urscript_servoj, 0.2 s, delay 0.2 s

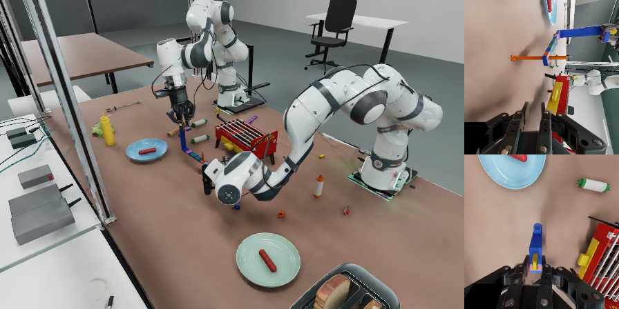R joints 32 28 2 -92 13 127 113, 575 -85 213, 0 26 -97, -100 -7 -1, 22. L joints -5 56 -17 -82 -49 100 42, 512 117 87, -55 -74 -38, -17 -34 92, 22. Camera 1126 908 806, -53 -65 -55, -78 63 0
servoj([0.5582, 0.4813, 0.0388, -1.5973, 0.2295, 2.2239, 1.9721]) # right
rq_move(187) # right
servoj([-0.0818, 0.9700, -0.2949, -1.4313, -0.8639, 1.7433, 0.7290]) # left
rq_move(188) # left

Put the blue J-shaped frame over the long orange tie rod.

servoj([0.5547, 0.5207, 0.0449, -1.6049, 0.2396, 2.2649, 1.9594]) # right
rq_move(254) # right
rq_move(189) # left
